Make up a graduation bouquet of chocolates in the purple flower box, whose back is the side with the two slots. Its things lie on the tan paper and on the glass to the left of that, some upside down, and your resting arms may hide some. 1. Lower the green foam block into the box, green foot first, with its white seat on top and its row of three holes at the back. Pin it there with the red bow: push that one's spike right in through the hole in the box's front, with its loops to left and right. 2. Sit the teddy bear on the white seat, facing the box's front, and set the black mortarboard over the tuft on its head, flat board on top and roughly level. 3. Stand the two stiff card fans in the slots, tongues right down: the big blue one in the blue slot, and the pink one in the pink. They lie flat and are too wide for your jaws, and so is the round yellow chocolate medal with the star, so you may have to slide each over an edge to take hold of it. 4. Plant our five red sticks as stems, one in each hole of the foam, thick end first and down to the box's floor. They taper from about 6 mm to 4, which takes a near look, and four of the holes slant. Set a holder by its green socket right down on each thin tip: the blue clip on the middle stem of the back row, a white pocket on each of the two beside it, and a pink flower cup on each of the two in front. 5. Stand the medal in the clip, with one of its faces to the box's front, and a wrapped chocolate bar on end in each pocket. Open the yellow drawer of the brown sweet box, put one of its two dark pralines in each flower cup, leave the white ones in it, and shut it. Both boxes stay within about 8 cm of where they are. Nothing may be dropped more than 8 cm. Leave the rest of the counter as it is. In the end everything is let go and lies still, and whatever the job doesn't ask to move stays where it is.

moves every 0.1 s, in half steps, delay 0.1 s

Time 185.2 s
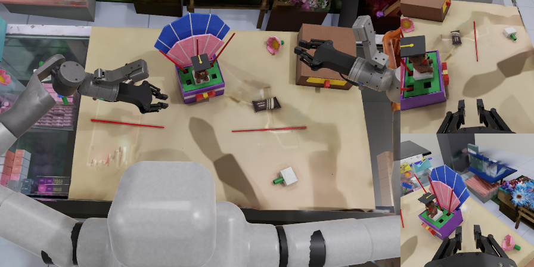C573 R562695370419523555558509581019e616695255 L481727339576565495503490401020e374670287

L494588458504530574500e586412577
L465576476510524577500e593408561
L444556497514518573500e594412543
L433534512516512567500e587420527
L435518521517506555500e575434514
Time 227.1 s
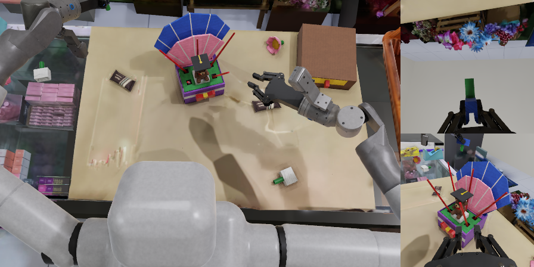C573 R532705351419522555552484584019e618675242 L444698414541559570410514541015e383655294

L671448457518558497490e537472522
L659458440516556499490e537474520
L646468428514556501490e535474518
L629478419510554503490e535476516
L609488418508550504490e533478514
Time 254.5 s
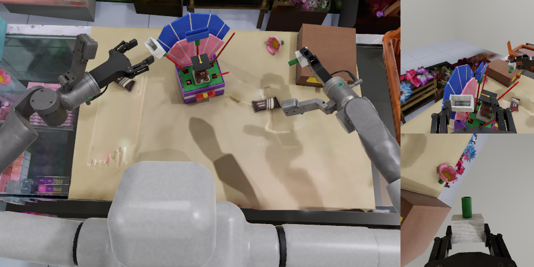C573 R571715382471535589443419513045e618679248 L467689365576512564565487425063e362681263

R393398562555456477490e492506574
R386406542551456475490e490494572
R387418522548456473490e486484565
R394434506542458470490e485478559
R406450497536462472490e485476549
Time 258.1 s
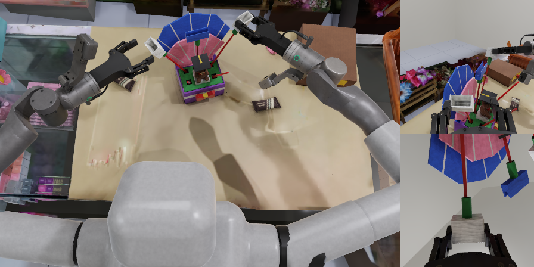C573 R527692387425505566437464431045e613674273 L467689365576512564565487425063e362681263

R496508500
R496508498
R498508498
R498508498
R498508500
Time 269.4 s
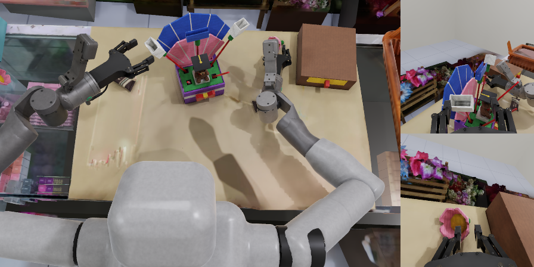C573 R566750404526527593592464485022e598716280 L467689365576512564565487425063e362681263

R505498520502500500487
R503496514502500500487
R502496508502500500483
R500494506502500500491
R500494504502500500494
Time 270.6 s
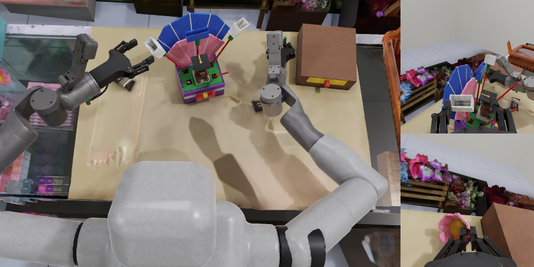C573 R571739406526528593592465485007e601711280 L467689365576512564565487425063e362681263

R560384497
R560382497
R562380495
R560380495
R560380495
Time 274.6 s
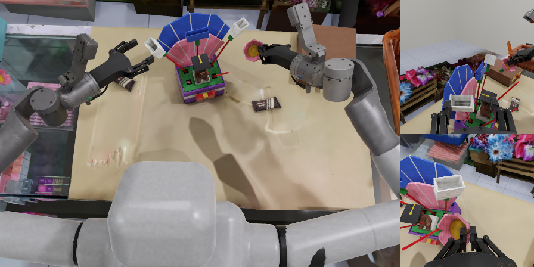C573 R534701367441555559580528553006e616681263 L467689365576512564565487425063e362681263

R433454404483472527494e505486478
R461470442489482515494e503492486
R485490475496492506494e500496494
R498498494
hold
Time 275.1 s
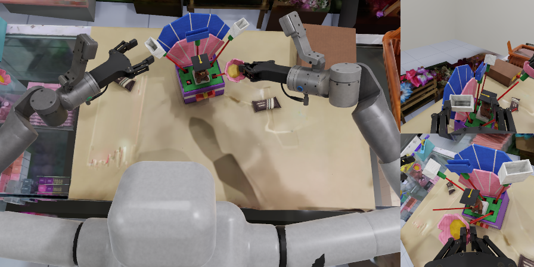C573 R525694354427551545567543560006e617678260 L467689365576512564565487425063e362681263

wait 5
R498502502
R498504502
R498506504
R496506504
R496504502
R498506504
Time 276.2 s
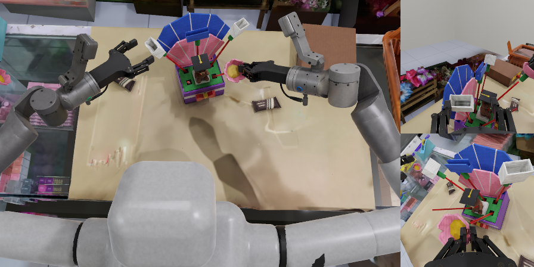C573 R524695354427551545567543561006e617678260 L467689365576512564565487425063e362681263

R500508504
R498508504
R498506504500502498494
R498506504
R496506500
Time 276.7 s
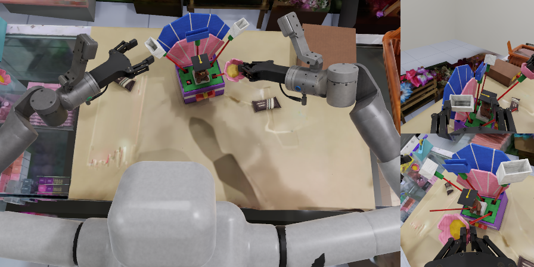C573 R524696355428552546568542560006e617679260 L467689365576512564565487425063e362681263

R496506502
R496508502
R496510502
R498510502
R498506500
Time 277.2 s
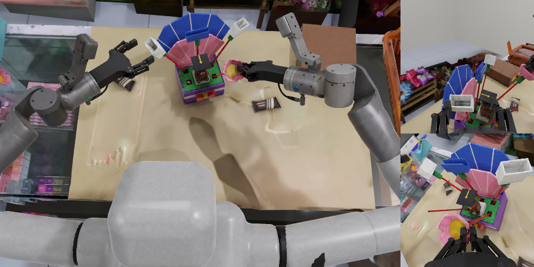C573 R524697356428552546568542560006e617679261 L467689365576512564565487425063e362681263

R498506502
R496508502
R498508502
R498508502
R498508502
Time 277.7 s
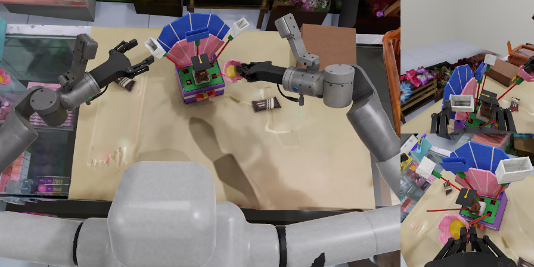C573 R523699356428552546568542560006e616679261 L467689365576512564565487425063e362681263

R498506502
R498504502
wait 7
R498510504
R496518508
R496520506
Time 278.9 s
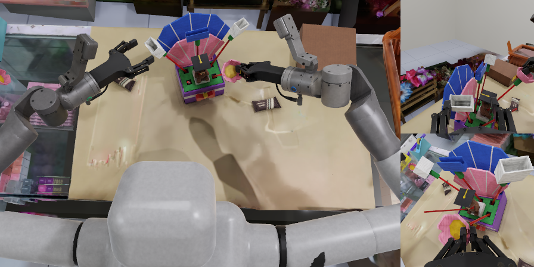C573 R523701357428552546568542560006e616679262 L467688365576512564565487425063e362681263

R496514504
R500506500498500502516
R504498496498500502516
R506496496500500500513
R504498498
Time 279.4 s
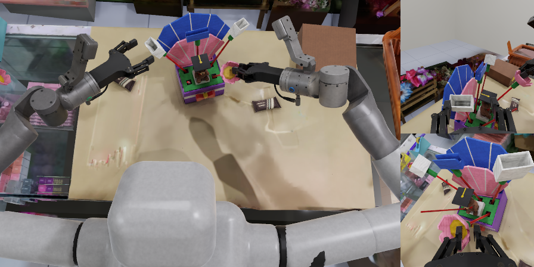C573 R523703358428552546568543560021e616680262 L467688365576512564565487425063e362681263

R508492494
R515486489
R515472479502496500500
R508464470506492498500
R480452463512486497500
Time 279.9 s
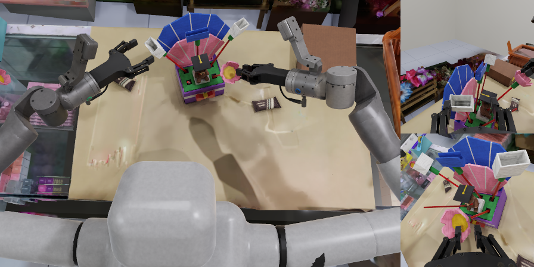C573 R525699354427551545567541562021e617679259 L467688365576512564565487425063e362681263

R454446455516478495500
R464464470510484497500
R487486487504494498500
R498498496
R498498498
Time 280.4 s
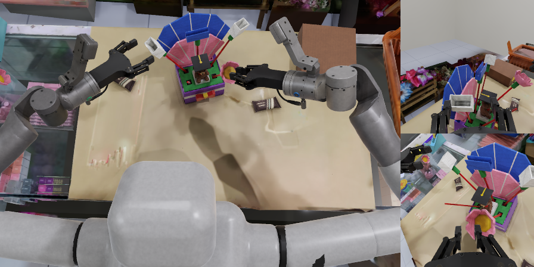C573 R520692349424550541561536571021e617678259 L467688365576512564565487425063e362681263

R500496498
R500496498
R500496498
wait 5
L492508508498496502500e500500500
L468526530494486506500e500500502
L433552558487472513500e500498502
L396576579481460521500e502496504
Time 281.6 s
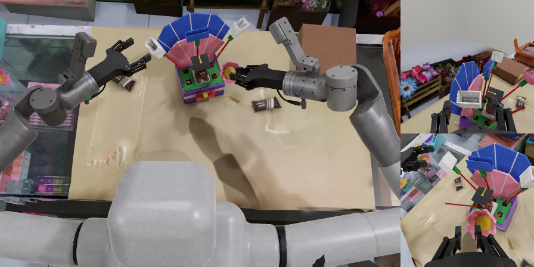C573 R520692349424550541561535571021e617678259 L460694371568519570573488433063e362681263

L359592585479450527500e502496506
L325602581476444535500e502496506
L296606567474440541500e502494508
L273600546474436545500e502492508
L261586519473436547500e502492506
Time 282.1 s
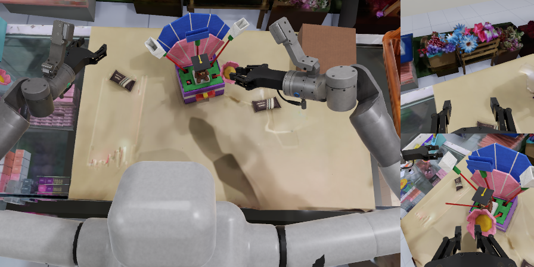C573 R520692349424550541561535571021e617678259 L413720389515551585598506479063e362680264

L262568493473440549500e502492506
L271546472475444551500e502492506
L292524457477450549500e502492506
L322506450480458543500e502494506
L356494452482466537500e502494504
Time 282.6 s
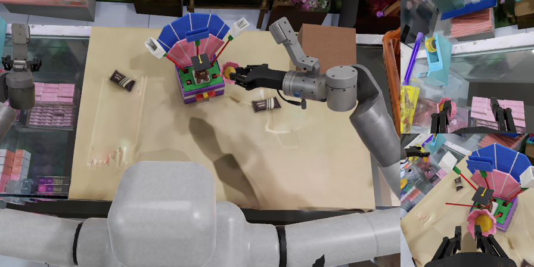C573 R520692349424550541561535571021e617678259 L358730382453560565586548519063e363678265

L396488460487474527500e502494504
L441490475491486516500e500496502
L476496491498496506500e500498500
L494498498
hold
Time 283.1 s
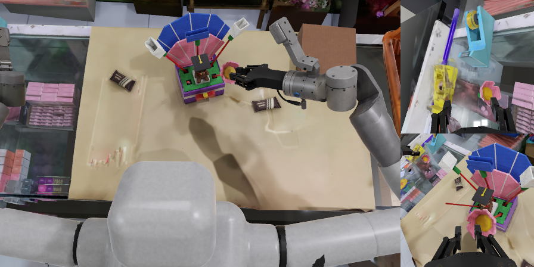C573 R520692349424550541561535571021e617678259 L343729376438556555576560525063e363678266

hold
hold
hold
L500514500492494498460
L500526500486490493460
L498528502482490495470
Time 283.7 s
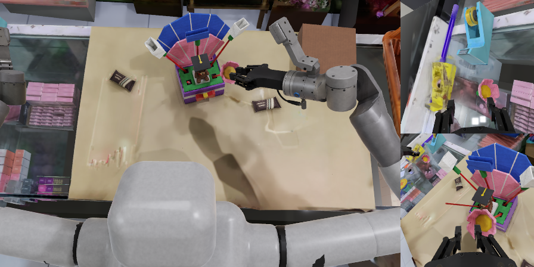C573 R520692349424550541561535571021e617678259 L344731376438560550577559525033e364676268

L496524500484490495489
L494524504486492495500
L492528504488492495500
L492530502488492495500
L494526502488492497500
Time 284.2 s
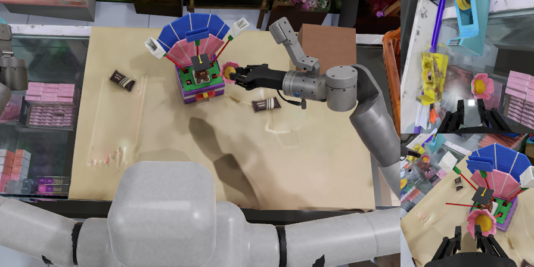C573 R520692349424550541561535571021e617678259 L343738376438569538578557524022e367674277

L488522505492496500500
L483522509
L480526507498498500500
L482524507
L482522507
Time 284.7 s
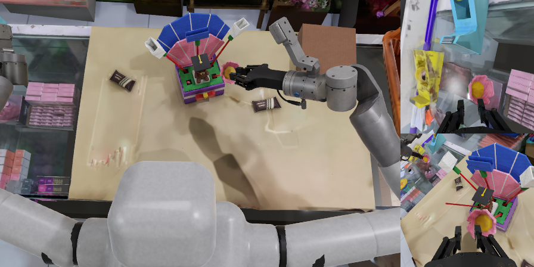C573 R520692349424550541561535571021e617678259 L339744378438571534578558524022e369674282

L481522509
L479522509
L484518507
L484518507
L483520509
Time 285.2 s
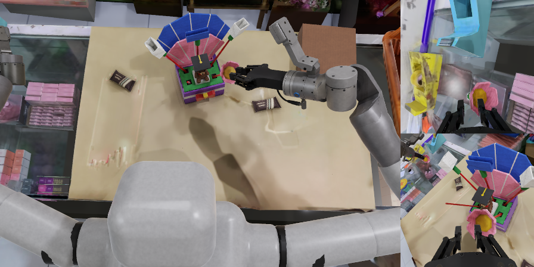C573 R520692349424550541561535571021e617678259 L336748380438571534578558524022e370675284

L486516505498500500486
L492512504498500500487
L496504502498500500484
L498502500500500500491
hold
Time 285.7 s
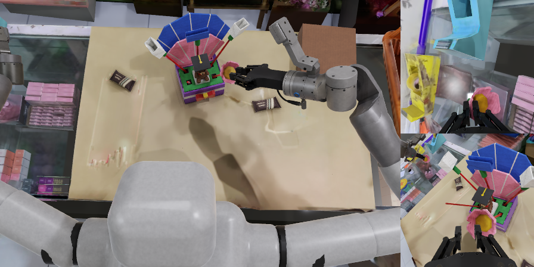C573 R520692349424550541561535571021e617678259 L334751381438571533578558523005e371675285

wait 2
L502480502
L502460502
L533440528501514490496
L563434551501526482496
L546452539503518488496
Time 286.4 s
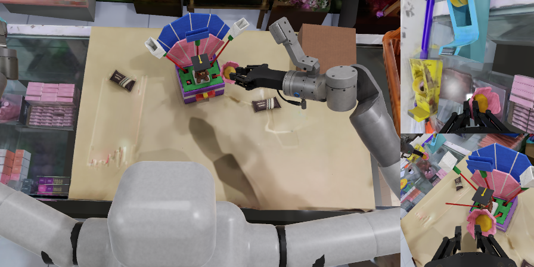C573 R520692349424550541561535571021e617678259 L340742385446575538584553515005e370673284

L515478515502506496496
hold
hold
hold
hold
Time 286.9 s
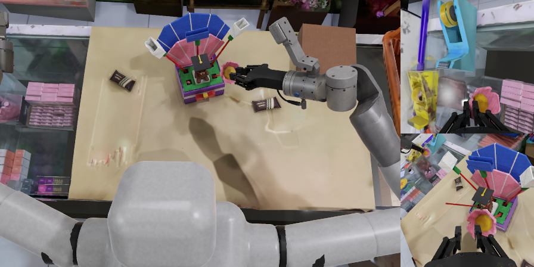C573 R520692349424550541561535571021e617678259 L342739387448576540585551513005e371671285

L532500508500506494496e502498502
L619502524501520476496e504490504
L734494535501540452496e508482506
L827470520499558438496e510476509
L714470505500540462496e506484504
L726456472498544462496e506480502
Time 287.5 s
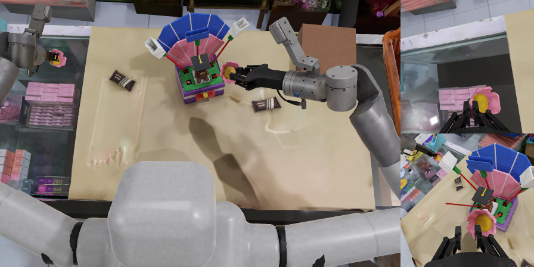C573 R520692349424550541561535571021e617678259 L392736391491587549597519485005e372667285

L793440422491560449496e508476500
L714448437494546468496e508480502
L670450421493540474496e506482500
L676450395490542469496e504482498
L645454406493536478496e504484500
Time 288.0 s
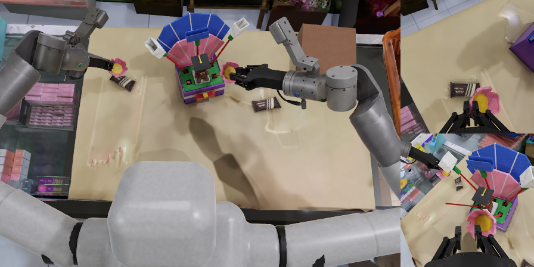C573 R520692349424550541561535571021e617678259 L448724370539585535583484447005e373663286

L554480459498514494496e502494500
L513494491
hold
hold
hold
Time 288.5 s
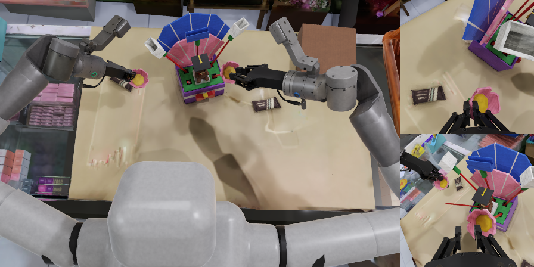C573 R520692349424550541561535571021e617678259 L454721365543584532579481442005e375660286

hold
L583434484513520491496e514476509
L725322422537558476496e543430520
L684350428533548480496e535440514
L635392415525540489496e530450504
L567448453512520495496e516474501
L536472472506512496496
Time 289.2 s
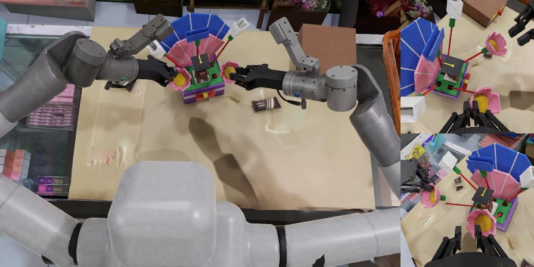C573 R520692349424550541561535571021e617678259 L491693349565571529552487416005e380651288

hold
hold
hold
hold
L502502504
L502504504
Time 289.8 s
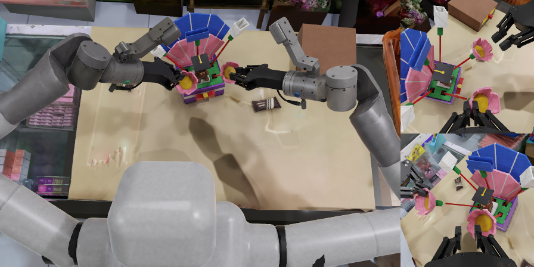C573 R520692349424550541561535571021e617678259 L491693349565570529552487415005e381650288

L502504504
L502506504
L502506504
L500506502
L500506502
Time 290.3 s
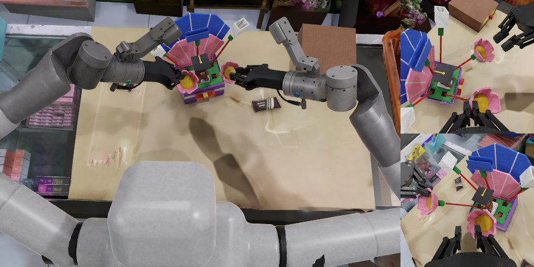C573 R520692349424550541561535571021e617678259 L492694349565570529552487415005e381650289

L502506504e504490496
L502506504e504490496
L500504504
L500504504
L500506504
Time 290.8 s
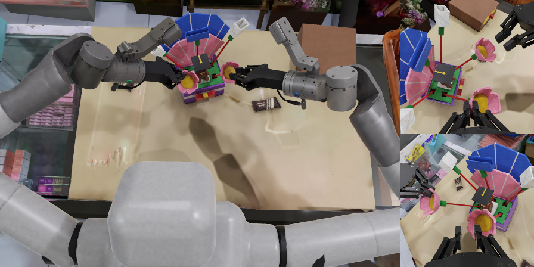C573 R520692349424550541561535571021e617678259 L492695350565570529552487415005e382649289

L500508502
L500506502
L500506502
L500508502
L500508502
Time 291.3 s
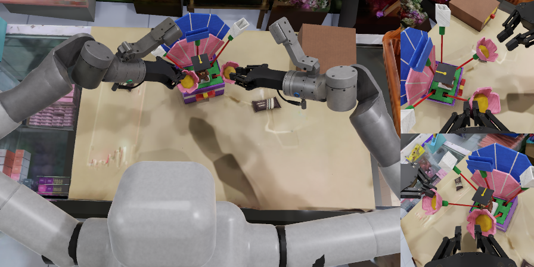C573 R520692349424550541561535571021e617678259 L492696351565570529552487415005e382650289

L500508502
L500508502
L500508502
L500508502
L500506502
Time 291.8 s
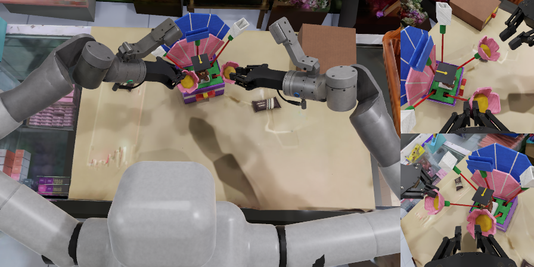C573 R520692349424550541561535571021e617678259 L492697352565570529552487415005e382650290

L500504502
hold
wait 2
L500510504
L500518508
L500520508
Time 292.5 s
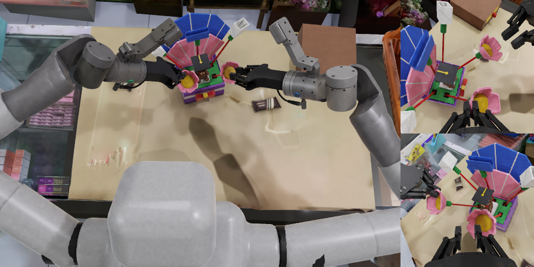C573 R520692349424550541561535571021e617678259 L492699353565570529552487415005e382651290

L500516506
L498506502500500500518
L496498498500500500518
L496496498500500500514
hold
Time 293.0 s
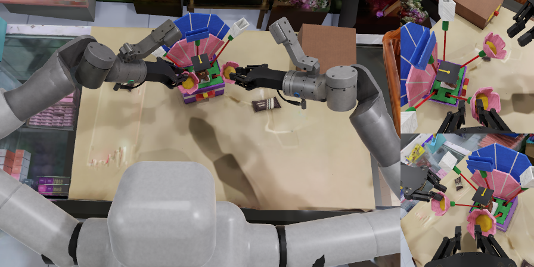C573 R520692349424550541561535571021e617678259 L491701353565570529552487416021e382651290

L492492496
L486484493
L488470495502500500514
L494458500502502500514
L521448521502500500510
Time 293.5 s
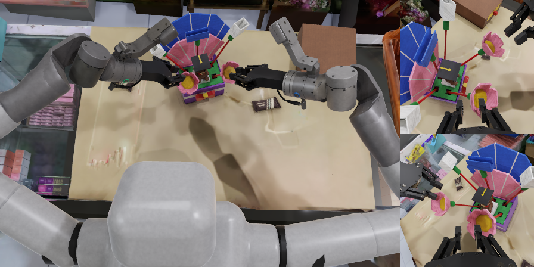C573 R520692349424550541561535571021e617678259 L489696352565570528551487415033e382650290

L546444541
L535466526
L512486509
hold
hold
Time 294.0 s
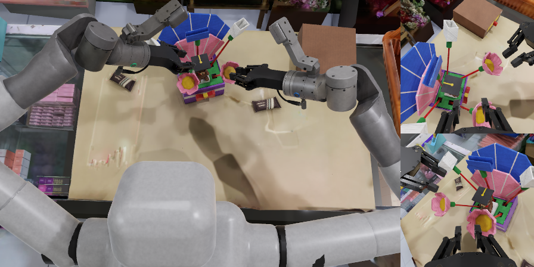C573 R520692349424550541561535571021e617678259 L495689357565570529552488415035e387647293

Le500502502
L504498500500502498500e500506504
L508498498500504496500e498512508
L512496499500504494500e497520512
L516494499500506492500e495528516
L516494501501506490500e495536520
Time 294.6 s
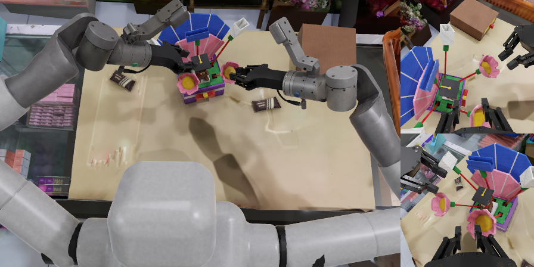C573 R520692349424550541561535571021e617678259 L497688357568568528549487414035e386650295

L518492501501506488500e493542520
L516490503501506486500e493548520
L514488505501506486500e493554520
L507484510501504484500e491560518
L503482516503502480500e489564515
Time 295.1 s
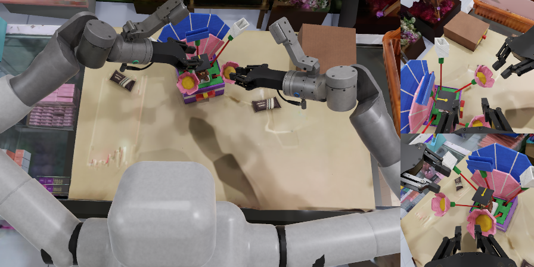C573 R520692349424550541561535571021e617678259 L501685358577559526542484411035e385662299

L493482524503498480500e487570509
L482482531501496480500e488574505
L470484538501492480500e486576501
L455488546503488478500e484580493
L439492553503486480500e483580485
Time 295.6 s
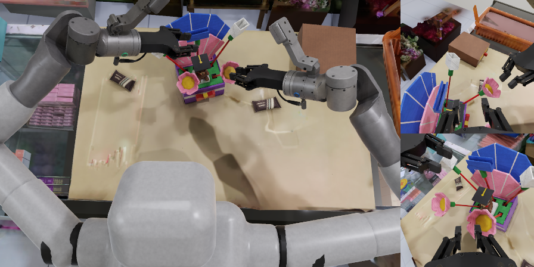C573 R520692349424550541561535571021e617678259 L494680368584543533544480413035e381681300

L425500556501482480500e483580479
L408506563501476482500e484578471
L392518564501474486500e482574465
L379526562501472488500e482570457
L363536559499468490500e483566451
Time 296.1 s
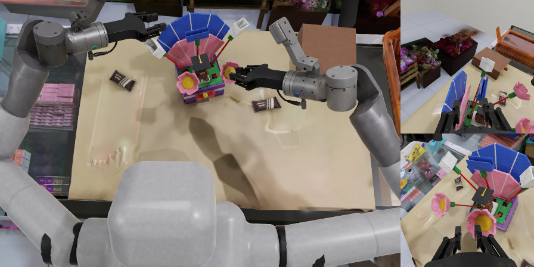C573 R520692349424550541561535571021e617678259 L471682383581532550558476422035e378698293

L351544554498464494500e483558445
L339552545498462498500e481552441
L330558535496462502500e483544437
L325560523494462506500e483536437
L319560510496462508500e483528435
